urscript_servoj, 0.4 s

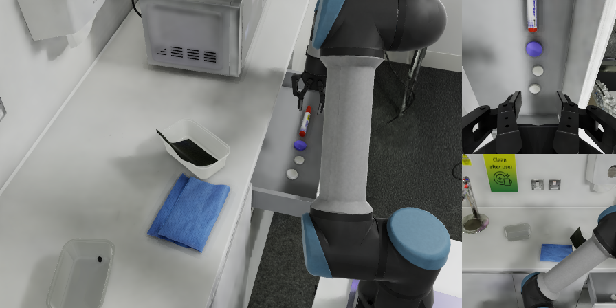R joints -255 -49 87 -108 -85 10, 309 -541 -16, 0 34 -94, -100 -7 -3, 44. Camera 128 665 1041, 23 -65 -72, -94 -33 0
servoj([-4.4481, -0.8615, 1.5140, -1.8937, -1.4795, 0.1740])
rq_move(122)

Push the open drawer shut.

servoj([-4.8774, -1.0035, 1.9037, -2.2064, -1.0004, -0.3154])
rq_move(254)
